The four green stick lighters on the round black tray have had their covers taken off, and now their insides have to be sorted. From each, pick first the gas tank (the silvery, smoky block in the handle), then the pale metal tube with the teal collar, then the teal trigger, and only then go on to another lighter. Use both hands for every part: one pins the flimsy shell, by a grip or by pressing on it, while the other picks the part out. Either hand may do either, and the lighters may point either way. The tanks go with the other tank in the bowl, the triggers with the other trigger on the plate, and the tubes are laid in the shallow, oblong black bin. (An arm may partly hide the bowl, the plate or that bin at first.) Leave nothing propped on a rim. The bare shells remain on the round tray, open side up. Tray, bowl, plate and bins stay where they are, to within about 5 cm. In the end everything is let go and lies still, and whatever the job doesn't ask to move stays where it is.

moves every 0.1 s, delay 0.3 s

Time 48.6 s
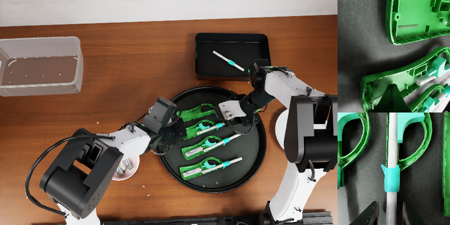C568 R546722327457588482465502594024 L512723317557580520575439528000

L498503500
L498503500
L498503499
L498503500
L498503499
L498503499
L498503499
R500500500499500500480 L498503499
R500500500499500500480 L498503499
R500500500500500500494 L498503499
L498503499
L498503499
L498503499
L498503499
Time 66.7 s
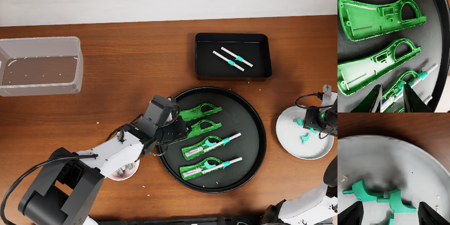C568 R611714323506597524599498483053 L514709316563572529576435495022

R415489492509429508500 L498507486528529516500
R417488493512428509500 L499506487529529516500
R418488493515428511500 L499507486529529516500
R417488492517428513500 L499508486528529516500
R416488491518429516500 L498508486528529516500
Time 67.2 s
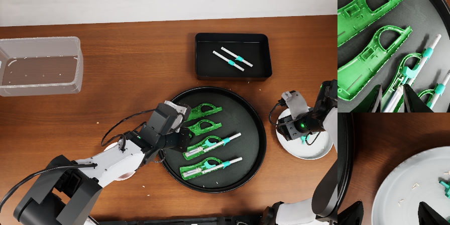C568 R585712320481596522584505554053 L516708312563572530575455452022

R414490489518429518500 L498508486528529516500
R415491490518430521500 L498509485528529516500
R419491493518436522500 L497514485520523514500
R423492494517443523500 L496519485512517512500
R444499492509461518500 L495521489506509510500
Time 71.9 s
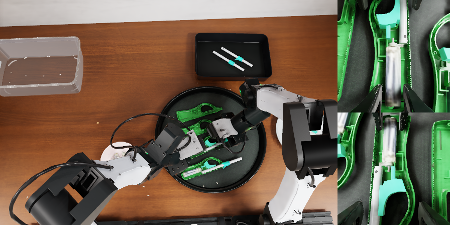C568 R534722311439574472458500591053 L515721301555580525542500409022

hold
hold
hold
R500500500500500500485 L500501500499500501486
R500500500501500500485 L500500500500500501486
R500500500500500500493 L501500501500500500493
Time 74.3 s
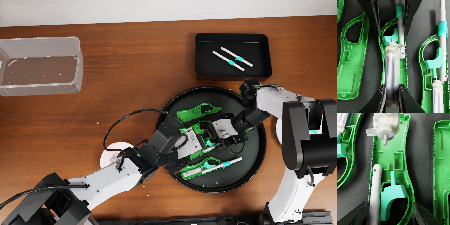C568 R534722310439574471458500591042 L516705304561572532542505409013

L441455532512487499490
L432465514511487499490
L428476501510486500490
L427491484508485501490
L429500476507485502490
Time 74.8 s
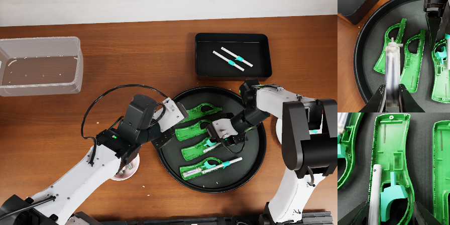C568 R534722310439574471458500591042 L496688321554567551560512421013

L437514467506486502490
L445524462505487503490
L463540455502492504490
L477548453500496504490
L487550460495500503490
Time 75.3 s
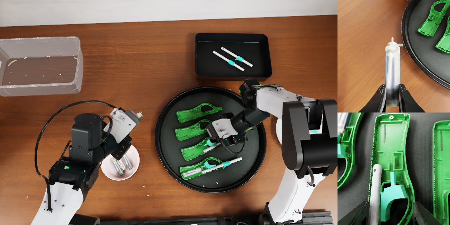C568 R534722310439574471458500591042 L466691310537565566578517440013

L491546469491500503490
L496535483485502502490
L498527492480502502490
L499518498481502501490
L500503508489502501490
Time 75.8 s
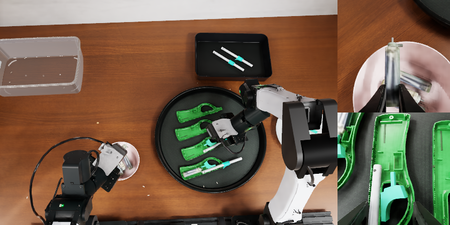C568 R534722310439574471458500591042 L459714292531578554581508442013

L500495511498502501490
L499494508
L499494506504502501490
L499494506504501501490
L499494506504501501490
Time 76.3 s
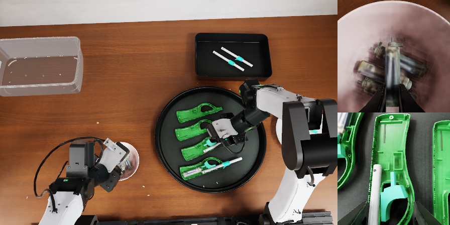C568 R534722310439574471458500591042 L459719291532587538580497441013

L499494506504501501490
L499494506504501501490
L499494506504501501504
L499495506503500501490
L499495505502500500495
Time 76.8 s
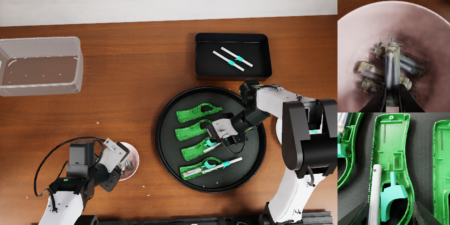C568 R534722310439574471458500591042 L459719291532587538580498440013

L499497503501500500495
L500498502501500500495
L500500500
hold
hold
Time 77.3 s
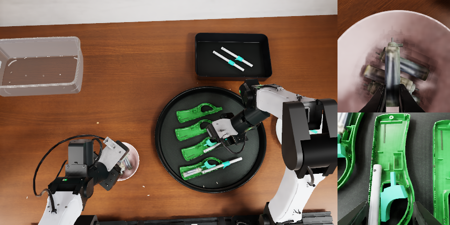C568 R534722310439574471458500591042 L458717293531586540580499439013

hold
R500500500500500500514 L500500500500500500514
R500499500501500500510 L500500500500500500511
R500496500 L500493500508500500507
R500493499503500500500 L500486500516500500500
R500486500505500500500 L501486497523499499500
R501479499508500501500 L501494492522499499500
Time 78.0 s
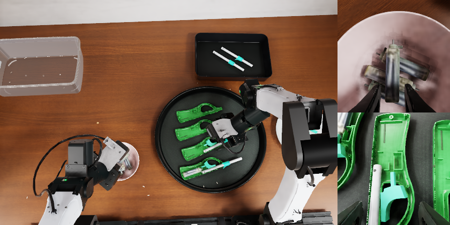C568 R534722310439574471458500591052 L458716294531585543580501439024

R508475501512501497500 L503495496511497496500
R515475502513502494500 L506493503500495492500
R522480505514502489500 L515492514487494489500
R527486505513502486500 L524482526483494486500
R530491504512502484500 L538479538481494485500
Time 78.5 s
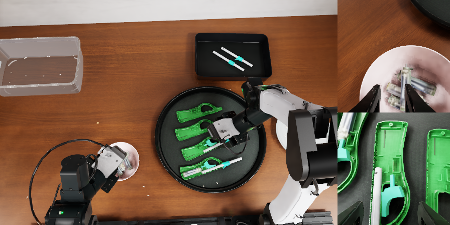C568 R535716311441578479457492590052 L458707296531567567581518444024

R532493504511503483500 L547484542480493485500
R533494505510504482500 L558493541479491484500
R535495505508505482500 L563498540479488483500
R528503503503505487500 L569503532478483481500
R521510500498505491500 L573508525477479480500
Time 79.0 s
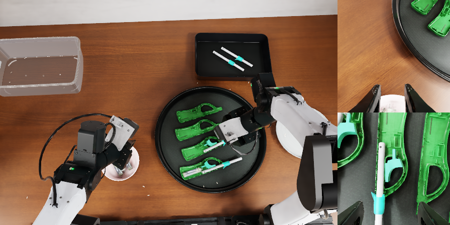C568 R544711313455589493455485588052 L475700311543575550582491443024

R513513498496503495500 L568513505473474477500
R507514497494503497500 L561516490470469476500
R505510498496502498500 L541519468466465475500
R504504500498502498500 L526520455464463475500
R504501501 L513530449461463478500
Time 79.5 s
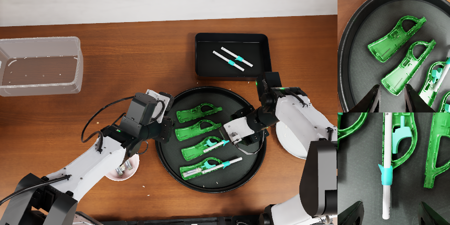C568 R550713314465593493456490589052 L506702319556573540583456464024

R504500502 L509534449459464481500
R503500502 L505533468468472490500
R503500502 L500534483477481498500
R503500502 L495530492486488503500
R502500502 L494522494491493504500
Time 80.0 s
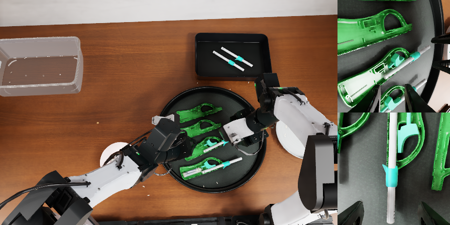C568 R550714314466594492456492589052 L518708303564570533569429516024

R502500502 L496513495495496503500
L496512495497497503500
L496511495497497503500
L496511495497498503500
L496510496498498503500
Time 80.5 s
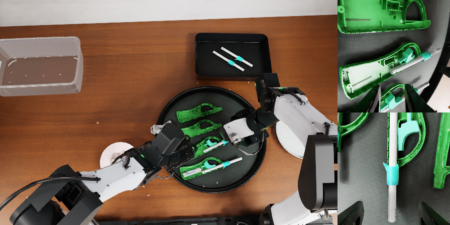C568 R551715314466594492457493590052 L517713302561573531567431529024

L496508496498499502500
L497506496
L497505497
L497504497
L498503498
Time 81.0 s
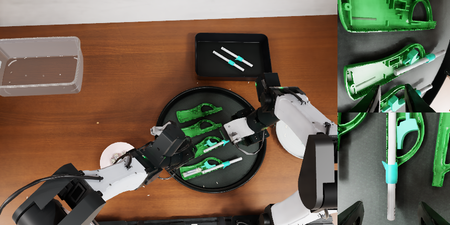C568 R551715314466594492457492590052 L517714301560574531567433531024

L499501499
hold
hold
R500505500498500500472 L501507501499501502476
R500509501497501500472 L503513501498501503476
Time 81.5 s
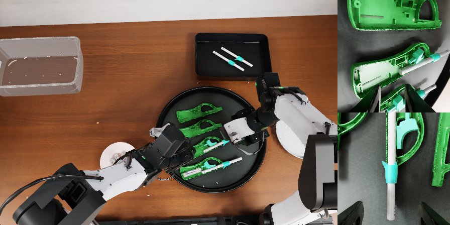C568 R551715314466594492457492590052 L516715301559575530568434532024

R500511501496501500487 L504514502498501504493
R500506501 L506504504
R499505501498500500500 L508499507501501500500
R498506500498500500500 L508497509
R497508499497499500500 L508499509501501500500
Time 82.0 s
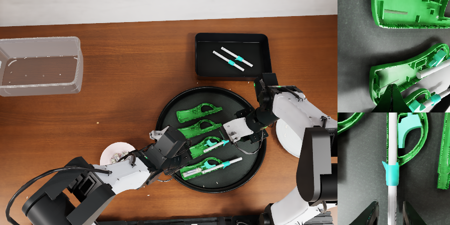C568 R551718314466593488457496590024 L515722299555579526571439535000

R497507499497499500500 L507499508
R497506499497499500500 L505501506501501500500
R497507499 L502504504500500501500
R497506499498499500500 L501505503
R497504498 L501505503
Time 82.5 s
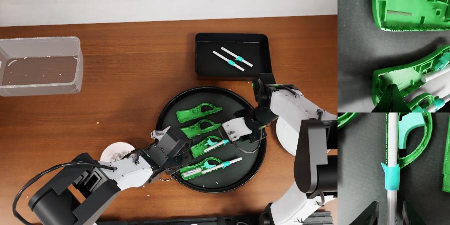C568 R551720314466593485458499591024 L516723300555580526572440535000

R497502499 L501504502
R497500500 L500504502
R497500500 L500504502
R497500499 L500504502
R497501499 L500504501
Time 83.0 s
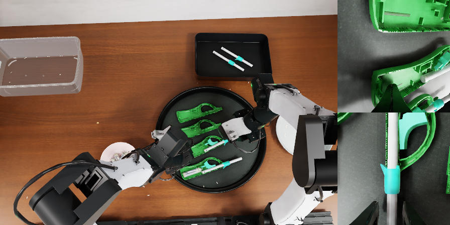C568 R551722315467593484458501591024 L516723300555579526571439535000

R498501499 L499504501
R498500499 L498504500
L498504500
L498504500
L498504500
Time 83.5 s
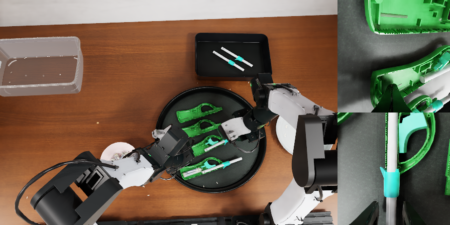C568 R551722314467593483457501590024 L517723301555579526571439535000

L498504500
L498504500
R500500500500500500481 L498504500
R500500500500500500481 L498504500
R500499500500500500493 L498504499
L498504499
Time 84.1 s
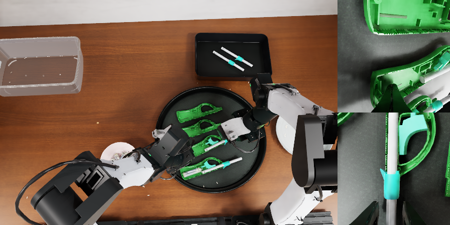C568 R550722314467593483457501590012 L517723301555579526571439535000

L498504499
L498504499
L498504499
L498504499
L498504499
L498504500
L498504499
L498504499
L498504499
L498504499
L498504499
R500496499502500501500 L498504499
R500492499504500501500 L498504499
R500483499507500501500 L498504499
R501475498510500501500 L498504499
R501467508512506501500 L498504499
R502464518512512500500 L498504499
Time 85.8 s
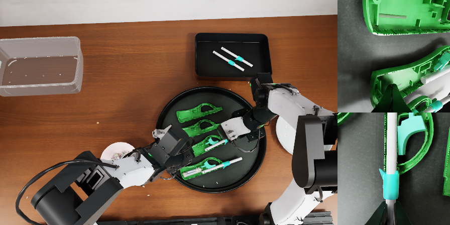C568 R550720315467593486457498590008 L517723301555579526571439535000

R503469540508523501500 L497504499
R503472561506531502500 L498504499
R504480574502537503500 L498504499
R505492575496541505500 L498504499
R506497576495543507500 L497504499
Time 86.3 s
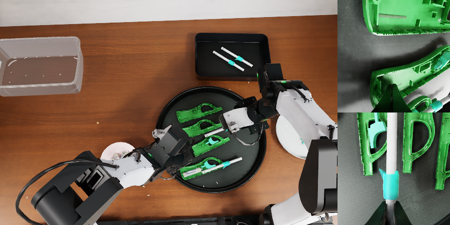C568 R550705328466594507471482594008 L517723301555579526571439535000

R507497577496544508500 L497504499
R507501577496544509500 L498504499
R508507577495543510500 L498504499
R509526563492539510500 L497504499
R509542550489536509500 L498504499
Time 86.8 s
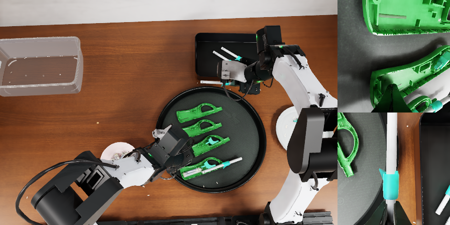C568 R549701360466591523519482597008 L517723301555579526571439535000

R509546528487528507500 L498504499
R510543514488521504500 L497504499
R509529507492514502500 L498504499
R509519506496509501500 L498504499
R508511505498506501500 L497504499
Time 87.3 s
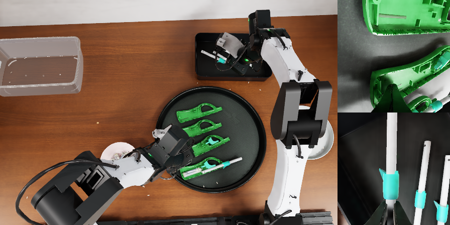C568 R549716378467591524554497584008 L517723301555579526571439535000

R508508504499504500500 L498504499
R508506504500503500500 L497504499
R508505504 L498504499
R508506503 L498504499
R508506503 L497504499
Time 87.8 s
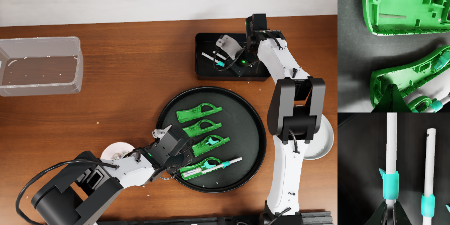C568 R549719379467592523559501581008 L517723301555579526571439535000

R508505503 L497504499
R506504501 L498504499
R503502501 L498504499
L498504499
L497504499
L497504499
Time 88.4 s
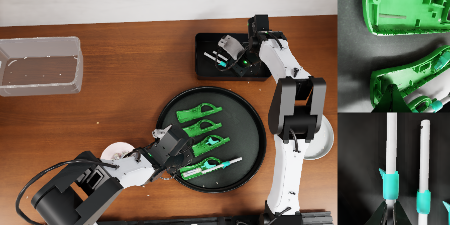C568 R552721379468592524561501579008 L517723301555579526571439535000

L498504499
R499499500500500500516 L497504499
R499499500500500500516 L497504499
R499490500502500500510 L498504499
R499481500503500500500 L497504499
R498462493505504501500 L497504499
R496442487507508501500 L498504499
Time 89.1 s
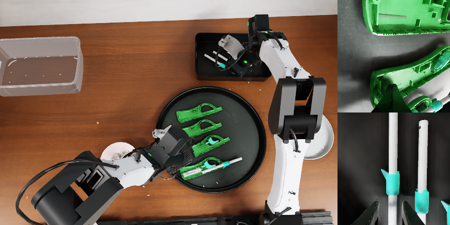C568 R552720379468592524561501579023 L517723301555579526571439535000

R489437461503514502500 L498504499
R484442441499518503500 L497504499
R475468422492519503500 L497504499
R471490415489520503500 L498504499
R473503412488521502500 L498504499
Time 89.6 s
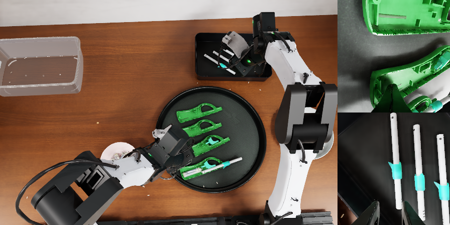C568 R551706370470590531570499571023 L517723301555579526571439535000

R477506411488522502500 L497504499
R479504414491520501500 L497504499
R479505415493518501500 L498504499
R480510422494513501500 L498504499
R483514429494509500500 L497504499
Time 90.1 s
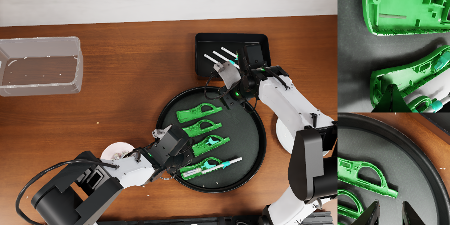C568 R540706336474594523584510553023 L517723301555579526571439535000

R489519454493505498500 L497504499
R493522473492503496500 L497504499
R498517487494502496500 L497504499
R501513488495501497500 L497504499
R502506492 L497504499
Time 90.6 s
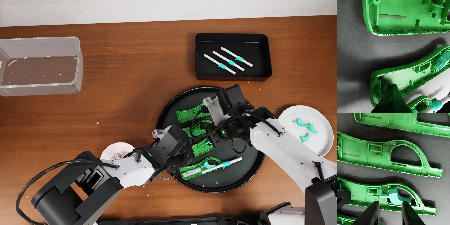C568 R531711313475595517588515545023 L517723301555579526571439535000

R502504492 L498504499
R501504492 L497504499
R501504492 L497504499
R502504492 L497504499
R502503494 L498504499
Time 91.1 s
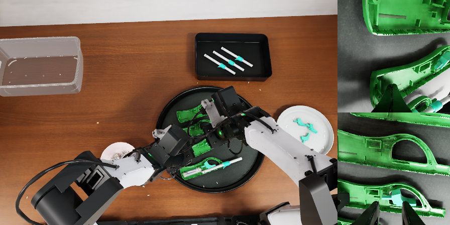C568 R531712312477596516589515543023 L517723301555579526571439535000

R501501496 L497504499
L498504499
L497504499
R500498500 L497504499
R500497501 L497504499
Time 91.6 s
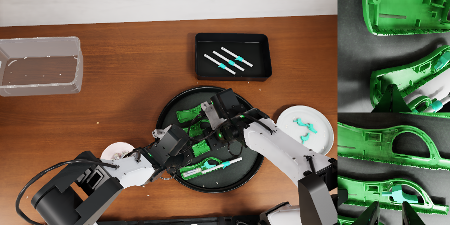C568 R532714310478597514589514543023 L517723301555579526571439535000

R500498501 L498504499
L498504499
L498504499
L497504499
R502504504499497499500 L497504499
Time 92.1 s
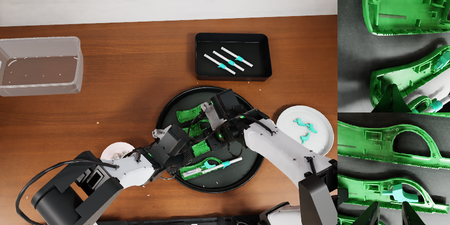C568 R532713310478596514589514544023 L517723301555579526571439535000

R504509506498496497500 L497504499
R504511508498495497500 L497504499
R502513508497496497500 L498504499
R500510510498497498500 L497504499
R498508512498498498500 L497504499
R498506512 L497504499
R498506511499499499500 L498504499
R497507510498498499500 L497504499
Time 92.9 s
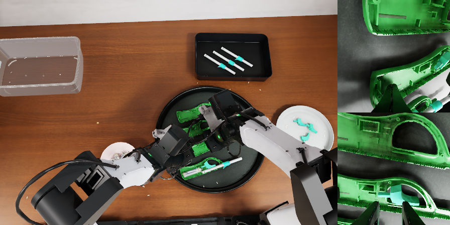C568 R532718310481598509587513547023 L517723301555579526571439535000

R497506511 L497504499
R498504510 L498504499
R499501509 L497504499
R499501508 L497504499
R498501508 L498504499
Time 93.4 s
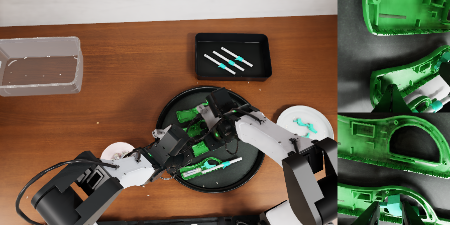C568 R532720311482598506587513548023 L517723301555579526571439535000

R498501508 L497504499
R499501506 L497504499
R500501503 L498504499
R501501502 L497504499
L497504499
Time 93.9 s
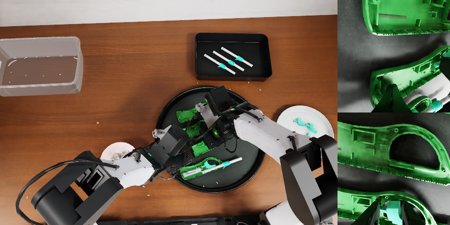C568 R531720312482598506586513549023 L517723301555579526571439535000

L497504499
L498504499
L497504499
L497504499
R501500499500501500483 L498504499
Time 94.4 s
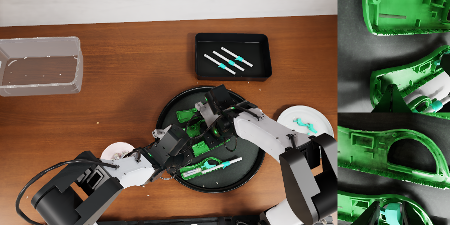C568 R531720313482598506586513549023 L517723301555579526571439535000

R500500499500501500483 L497504499
R502502498500501499492 L497504499
R502502498500501499494 L497504499
R502502498500500499494 L497504499
R502502498500500499494 L498504499
R502502498 L497504499
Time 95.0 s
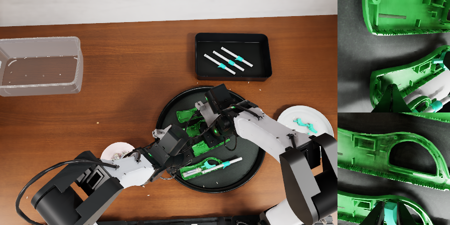C568 R531720313481598506586514549013 L517723301555579526571439535000

R502502498 L497504499
R502502498 L498504499
R502502498 L497504499
R502502498 L497504499
R502502498 L497504499
R502502498 L497504499
R502502498 L497504499
R502502498 L497504499
R502497498501501500490 L497504499
R502493498503501500490 L497504499
R503482498506501502490 L497504499
R504472498509501503490 L497504499
R523464502513500503490 L497504499
R542463505515499501490 L497504499
R563471505513497496490 L502494502502501500500
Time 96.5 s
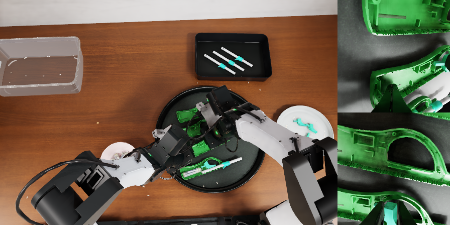C568 R532717313481597511586512549013 L517723301555579526571439535000

R572478505511493491490 L506484505504501497500
R576484505508490488490 L506475505506501495500
R577487506505487486490 L506467505507501494500
R576489507502484486490 L505462504508501492500
R577488511500482486490 L504461504509501491500
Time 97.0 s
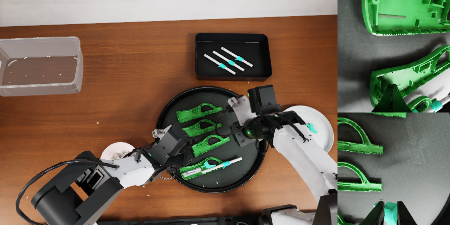C568 R559707316488595527589499545013 L517723301555579526571439535000

R571499516495481490490 L502469501508501493500
R566512515490480494490 L501476500506501494500
R542524511488481499490 L501480501505501495500
R522527509488482502490 L502481501505501496500
R507519509493486503490 L503482502505501496500
